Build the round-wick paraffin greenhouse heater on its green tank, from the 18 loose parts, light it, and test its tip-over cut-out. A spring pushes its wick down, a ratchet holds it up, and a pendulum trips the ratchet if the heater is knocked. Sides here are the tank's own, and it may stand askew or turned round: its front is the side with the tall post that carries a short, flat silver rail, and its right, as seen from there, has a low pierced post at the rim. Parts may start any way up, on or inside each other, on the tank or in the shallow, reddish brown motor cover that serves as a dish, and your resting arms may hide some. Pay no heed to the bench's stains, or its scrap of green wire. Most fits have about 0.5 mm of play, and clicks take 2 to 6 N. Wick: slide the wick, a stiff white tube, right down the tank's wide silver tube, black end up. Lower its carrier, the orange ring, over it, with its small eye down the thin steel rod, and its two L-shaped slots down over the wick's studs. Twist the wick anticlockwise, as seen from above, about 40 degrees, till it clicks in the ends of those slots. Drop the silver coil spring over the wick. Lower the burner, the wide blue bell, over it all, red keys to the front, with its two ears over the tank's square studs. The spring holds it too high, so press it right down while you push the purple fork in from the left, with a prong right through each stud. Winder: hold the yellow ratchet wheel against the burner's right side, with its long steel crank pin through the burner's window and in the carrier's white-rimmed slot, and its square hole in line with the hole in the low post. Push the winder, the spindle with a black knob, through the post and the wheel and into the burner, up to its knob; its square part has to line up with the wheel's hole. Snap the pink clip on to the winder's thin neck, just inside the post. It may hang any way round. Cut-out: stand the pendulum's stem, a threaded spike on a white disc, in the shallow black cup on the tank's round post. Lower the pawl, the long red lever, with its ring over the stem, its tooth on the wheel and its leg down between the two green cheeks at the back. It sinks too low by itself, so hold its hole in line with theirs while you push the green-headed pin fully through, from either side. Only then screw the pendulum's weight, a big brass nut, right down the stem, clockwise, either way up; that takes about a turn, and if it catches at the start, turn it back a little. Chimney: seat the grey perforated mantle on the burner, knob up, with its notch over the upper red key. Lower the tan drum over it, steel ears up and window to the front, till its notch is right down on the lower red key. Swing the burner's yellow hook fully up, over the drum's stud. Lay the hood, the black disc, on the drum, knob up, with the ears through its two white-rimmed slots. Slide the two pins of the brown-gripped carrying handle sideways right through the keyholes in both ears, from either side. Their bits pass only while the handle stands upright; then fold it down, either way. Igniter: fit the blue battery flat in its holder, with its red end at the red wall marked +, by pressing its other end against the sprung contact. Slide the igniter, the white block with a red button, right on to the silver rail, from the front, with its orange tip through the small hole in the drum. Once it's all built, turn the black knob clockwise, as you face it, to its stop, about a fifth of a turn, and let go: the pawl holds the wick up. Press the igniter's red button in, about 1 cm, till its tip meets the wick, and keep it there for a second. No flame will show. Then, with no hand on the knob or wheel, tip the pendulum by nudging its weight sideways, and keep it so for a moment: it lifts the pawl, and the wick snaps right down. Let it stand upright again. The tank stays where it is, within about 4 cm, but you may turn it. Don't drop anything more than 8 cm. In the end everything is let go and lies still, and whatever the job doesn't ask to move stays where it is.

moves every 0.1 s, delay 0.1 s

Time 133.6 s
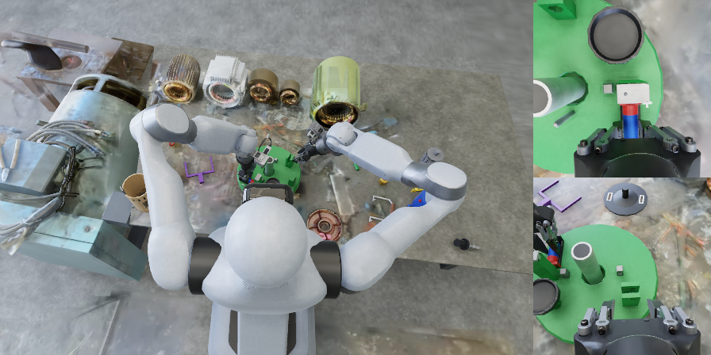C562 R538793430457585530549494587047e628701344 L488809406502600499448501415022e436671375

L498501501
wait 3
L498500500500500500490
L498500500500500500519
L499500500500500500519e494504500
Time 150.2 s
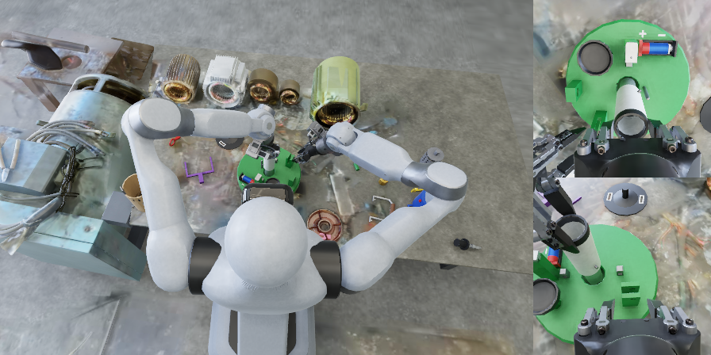C562 R538793430457585530549494587047e628701344 L508779422512597523412500547047e435659369

L500509500
L500508500
L500508499
L500507499
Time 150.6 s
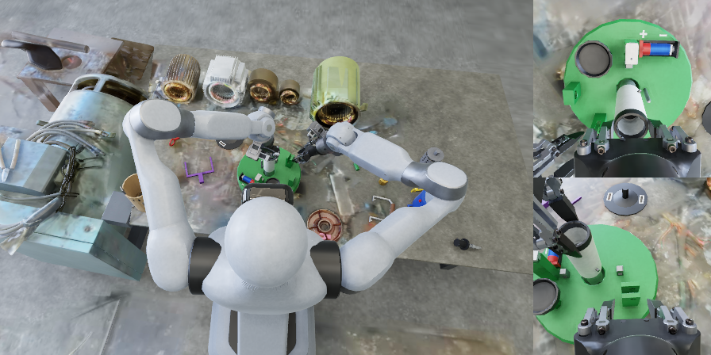C562 R538793430457585530549494587047e628701344 L508782422512597522412500547047e434662371

L500507499
L500508499
L500509500
L500509500e498511504
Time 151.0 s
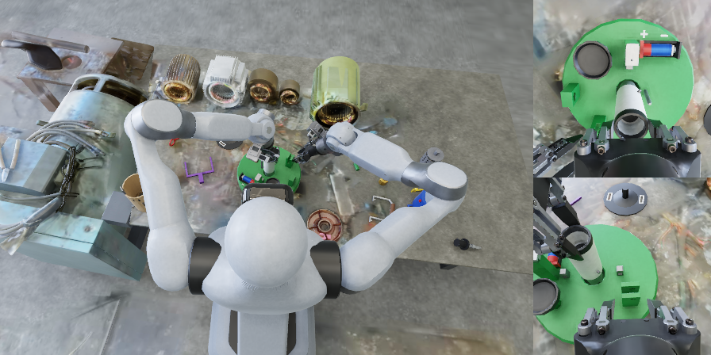C562 R538793430457585530549494587047e628701344 L508784422512597523412500547047e434664371

L500509499e497511504
L500508499
L500508500
L500509500
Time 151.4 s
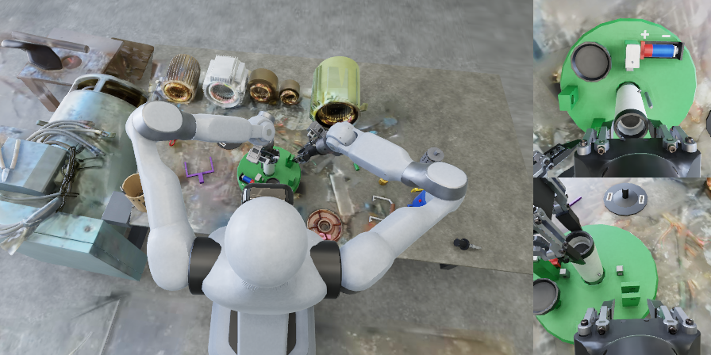C562 R538793430457585530549494587047e628701344 L508788422512597522412500547047e434667373

L500509499
L500509499
L500509499
L500507499e497510503
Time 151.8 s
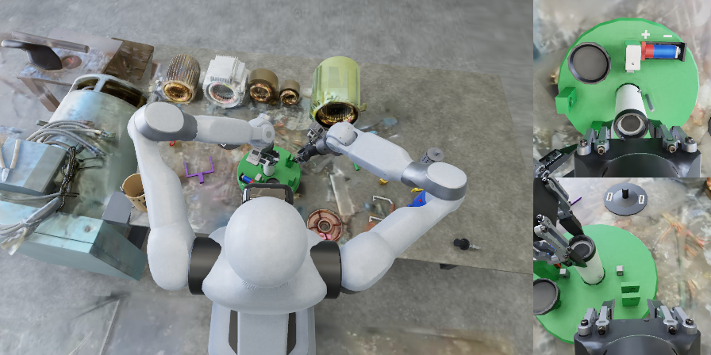C562 R538793430457585530549494587047e628701344 L508790422512597523412500547047e434669373

L500507499e497510503
L500507499
L499507499
L499508498499500501490
